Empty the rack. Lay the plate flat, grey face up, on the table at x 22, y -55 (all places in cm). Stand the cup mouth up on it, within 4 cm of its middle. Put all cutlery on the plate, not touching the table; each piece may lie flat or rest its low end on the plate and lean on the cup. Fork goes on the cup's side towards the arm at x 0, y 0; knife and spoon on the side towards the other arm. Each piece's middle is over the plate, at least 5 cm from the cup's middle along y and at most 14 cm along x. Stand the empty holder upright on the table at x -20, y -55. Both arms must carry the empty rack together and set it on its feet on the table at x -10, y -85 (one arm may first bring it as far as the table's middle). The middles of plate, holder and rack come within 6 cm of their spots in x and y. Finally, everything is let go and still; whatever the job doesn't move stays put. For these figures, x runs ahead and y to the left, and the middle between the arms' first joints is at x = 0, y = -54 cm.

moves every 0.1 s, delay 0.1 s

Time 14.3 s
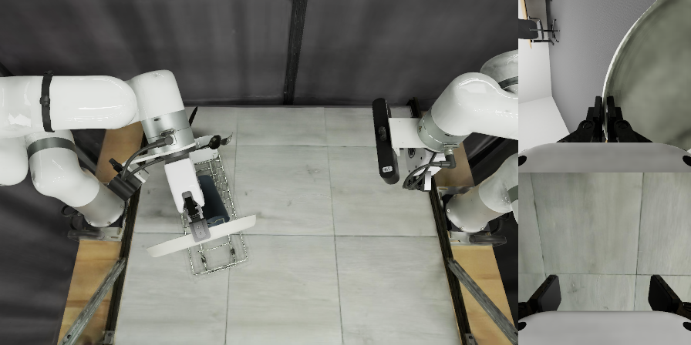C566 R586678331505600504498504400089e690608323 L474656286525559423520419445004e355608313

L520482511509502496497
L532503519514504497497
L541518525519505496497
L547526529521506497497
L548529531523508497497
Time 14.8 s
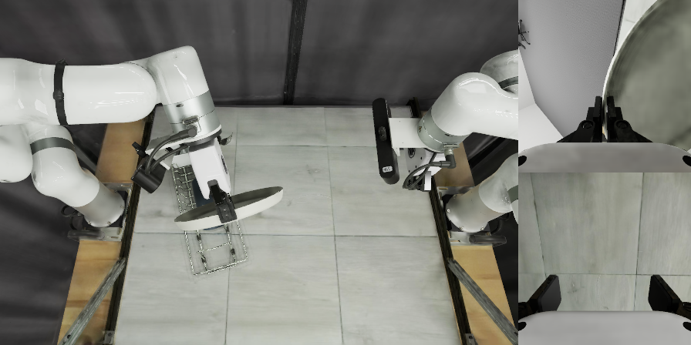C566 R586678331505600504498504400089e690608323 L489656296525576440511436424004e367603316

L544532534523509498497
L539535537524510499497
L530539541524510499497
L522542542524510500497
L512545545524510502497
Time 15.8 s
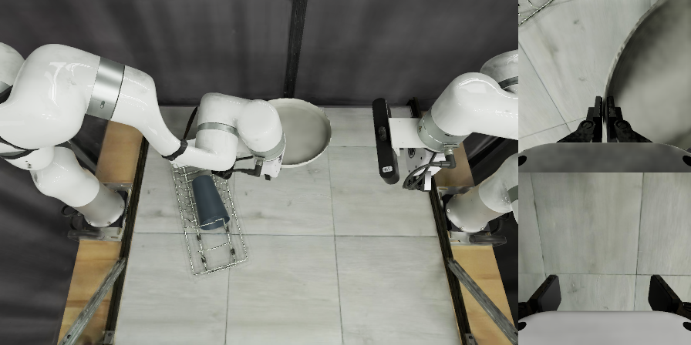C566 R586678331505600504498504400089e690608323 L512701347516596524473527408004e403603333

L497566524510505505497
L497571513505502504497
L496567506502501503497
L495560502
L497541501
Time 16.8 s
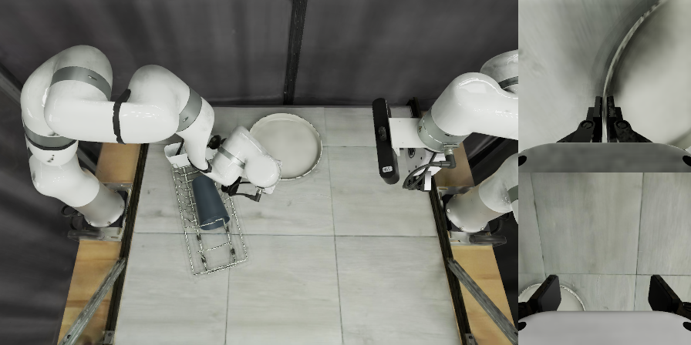C566 R586678331505600504498504400089e690608323 L512743354513594533467535412004e426614343

hold
hold
L500500501500500500521
L500499500500500500521
L500499500500500500516
L500500500500500500505
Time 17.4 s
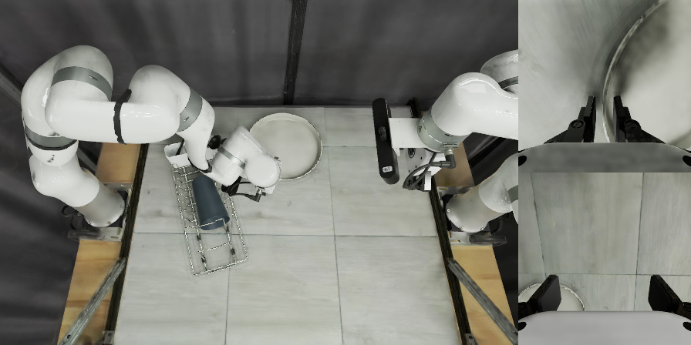C566 R586678331505600504498504400089e690608323 L512744354513594533467535413021e426614343

hold
hold
L499493497
L498485495
L494467492500499498500
L489452490499497497500
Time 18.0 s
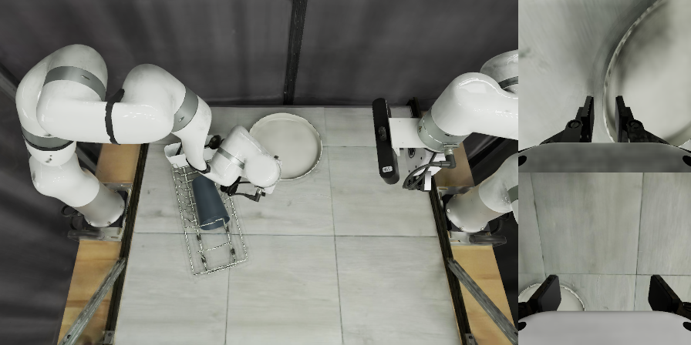C566 R586678331505600504498504400089e690608323 L510739353512594533468535412024e421612341

L478443500497493492500
L468440510495489487500
L460440518495486487500
L460441518495486487500
L461441519494486487500
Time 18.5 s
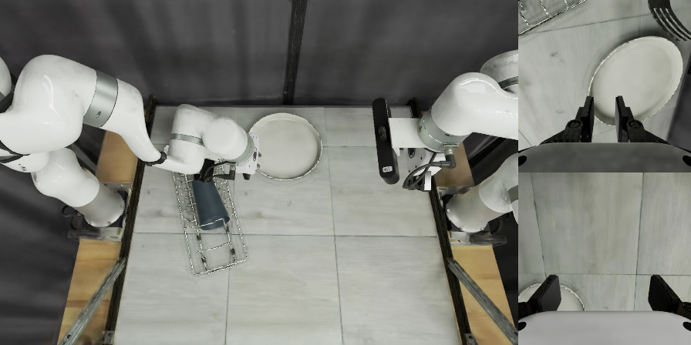C566 R586678331505600504498504400089e690608323 L496709355523593527491530405024e390601328

L461441519493486487500
L455449522491484486500
L449458525490483485500
L442481527489484485517
L438499528488484485517
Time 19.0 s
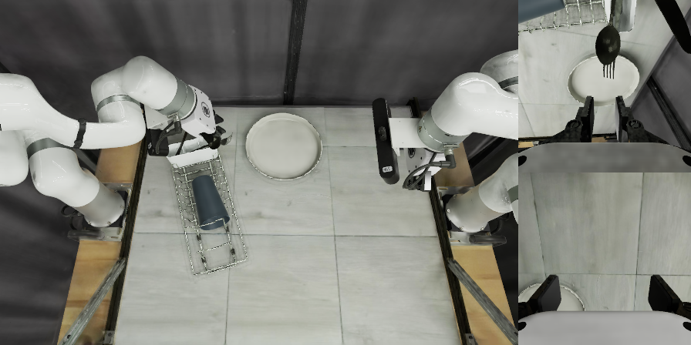C566 R586678331505600504498504400089e690608323 L472684366540590520523511403026e352610312

L438514526488485488517
L444519523489487489509
L466527518492491492500
L487532514494494495500
L498530506495497499500
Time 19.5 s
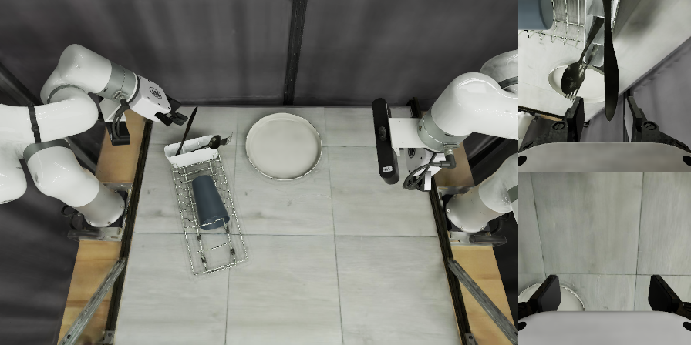C566 R586678331505600504498504400089e690608323 L448692379553583515543489411046e334628300

L505523502
L504512500
L500505499
L500500500
hold
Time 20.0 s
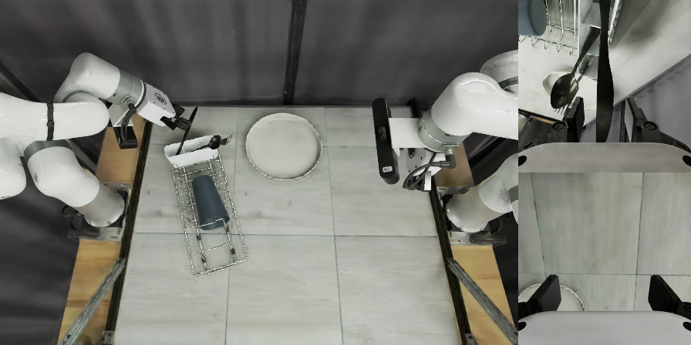C566 R586678331505600504498504400089e690608323 L448700380553584514545486412046e338621305

L502504500
L505508501
L507514501499501500500
L508516501
L505515500
L504511500
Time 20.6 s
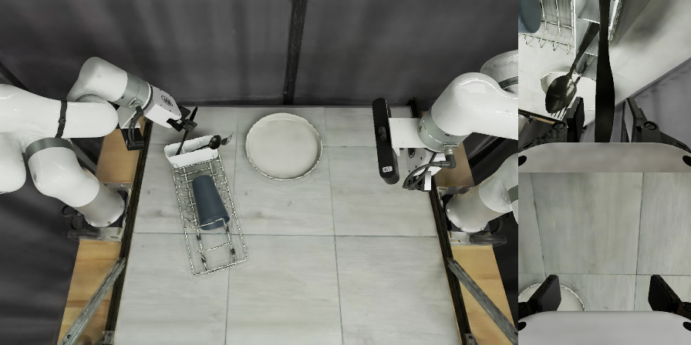C566 R586678331505600504498504400089e690608323 L452705381554583513544486412046e341616311

L502506500499501500460
L500503499500501500460
L500500501500499500466
L500500500500500500479
L500500500500500500479
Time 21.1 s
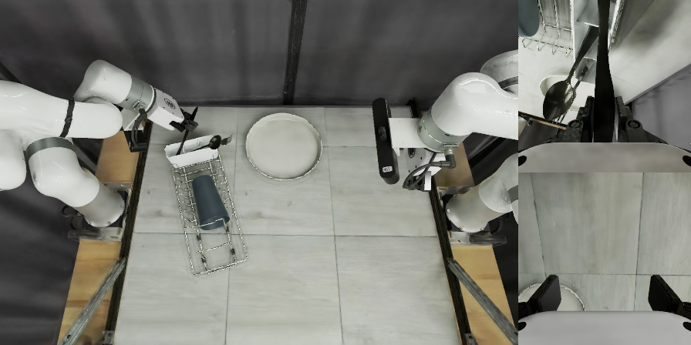C566 R586678331505600504498504400089e690608323 L453707381554583513544485411022e343614315

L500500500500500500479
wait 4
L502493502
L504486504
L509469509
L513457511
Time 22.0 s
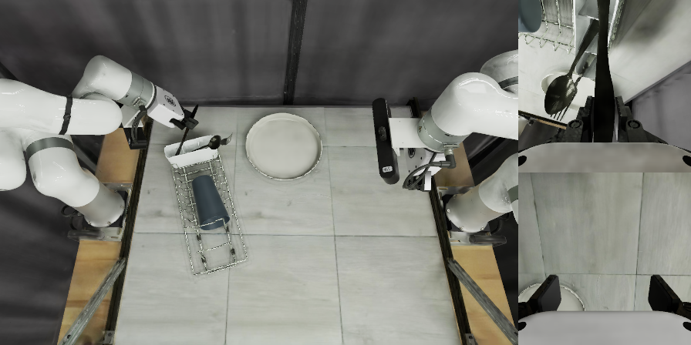C566 R586678331505600504498504400089e690608323 L454703382553584511544484411022e343614314

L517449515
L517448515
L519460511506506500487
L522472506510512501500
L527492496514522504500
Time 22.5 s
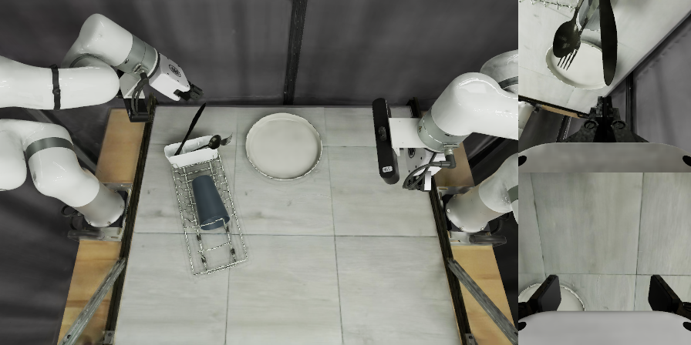C566 R586678331505600504498504400089e690608323 L463680387554583513535492407000e346612314

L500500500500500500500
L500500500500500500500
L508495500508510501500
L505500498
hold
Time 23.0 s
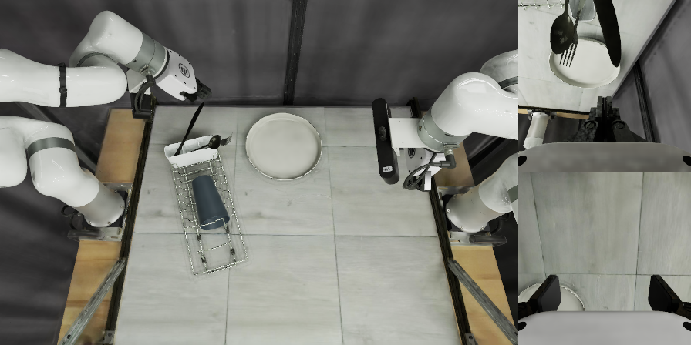C566 R586678331505600504498504400089e690608323 L467680386554583513524500403000e347611317

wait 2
L494504499499498500514
L489509498497495500511
L477521494494490500540
L467531491492486501534
L468534490492487501525
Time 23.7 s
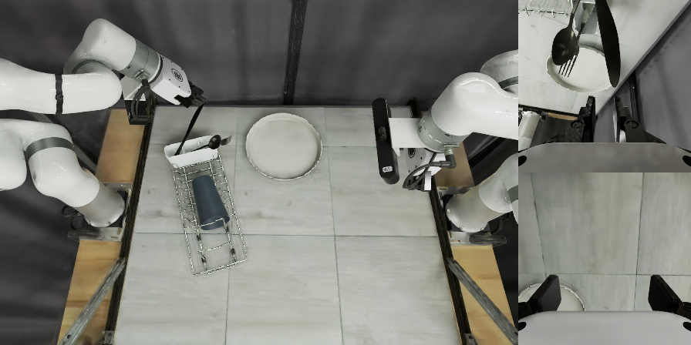C566 R586678331505600504498504400089e690608323 L460685385552584514536494407029e345613313

L474532491493489501510
L489526496496493501500
L502520499
L502512499
L499505498
